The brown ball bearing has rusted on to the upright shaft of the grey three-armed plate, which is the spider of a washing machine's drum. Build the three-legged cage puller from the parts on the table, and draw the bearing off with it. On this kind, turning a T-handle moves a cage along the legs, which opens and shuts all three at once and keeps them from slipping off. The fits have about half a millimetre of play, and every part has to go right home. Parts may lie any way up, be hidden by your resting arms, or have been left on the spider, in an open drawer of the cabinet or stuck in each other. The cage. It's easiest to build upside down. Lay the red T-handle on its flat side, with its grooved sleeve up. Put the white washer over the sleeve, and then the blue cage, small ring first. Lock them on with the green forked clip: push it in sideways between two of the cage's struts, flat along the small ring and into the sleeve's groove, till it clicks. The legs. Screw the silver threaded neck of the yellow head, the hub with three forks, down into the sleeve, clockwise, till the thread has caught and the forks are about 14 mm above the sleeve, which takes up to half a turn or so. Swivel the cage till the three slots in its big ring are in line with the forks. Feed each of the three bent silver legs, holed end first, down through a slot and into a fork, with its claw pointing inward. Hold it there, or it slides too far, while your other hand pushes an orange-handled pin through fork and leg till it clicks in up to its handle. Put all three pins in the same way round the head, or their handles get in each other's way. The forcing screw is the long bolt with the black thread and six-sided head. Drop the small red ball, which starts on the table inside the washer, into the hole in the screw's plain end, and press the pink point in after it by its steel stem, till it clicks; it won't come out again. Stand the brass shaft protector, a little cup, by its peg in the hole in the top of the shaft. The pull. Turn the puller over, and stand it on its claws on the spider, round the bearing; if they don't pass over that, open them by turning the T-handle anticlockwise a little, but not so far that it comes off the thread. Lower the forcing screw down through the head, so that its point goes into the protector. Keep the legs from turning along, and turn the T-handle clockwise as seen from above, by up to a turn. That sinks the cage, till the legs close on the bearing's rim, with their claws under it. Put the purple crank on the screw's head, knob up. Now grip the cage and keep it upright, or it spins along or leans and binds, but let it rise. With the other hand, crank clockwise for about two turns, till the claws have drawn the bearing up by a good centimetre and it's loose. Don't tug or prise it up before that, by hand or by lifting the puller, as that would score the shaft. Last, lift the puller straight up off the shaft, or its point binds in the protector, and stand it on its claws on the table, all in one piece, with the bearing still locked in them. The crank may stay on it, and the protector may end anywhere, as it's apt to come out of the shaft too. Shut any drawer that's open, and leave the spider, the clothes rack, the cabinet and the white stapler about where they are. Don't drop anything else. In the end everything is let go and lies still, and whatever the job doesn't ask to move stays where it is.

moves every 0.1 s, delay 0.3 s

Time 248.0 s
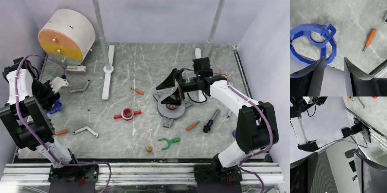C559 R522686364406535503531587462069 L403712363524596513550499413036

L498516501
L498519501
L497521503
L497520504499499500500
L496519504
L497519504
L497518503
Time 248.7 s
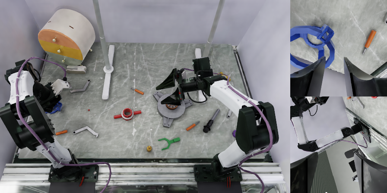C559 R522686364406535503531587462069 L403715362524596513550499413036

L497518503
L497518502
L497517502
L498514502
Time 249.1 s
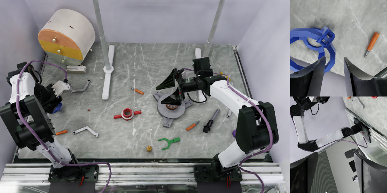C559 R522686364406535503531587462069 L403718362524596513550500413036

L498511502
L498510502497500499483
L499510501497500499483
L499509501497500499489
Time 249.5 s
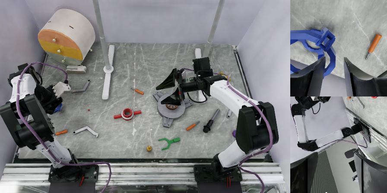C559 R522686364406535503531587462069 L403720362524596514550500414036

L499507501
L498502501
L498500501
hold
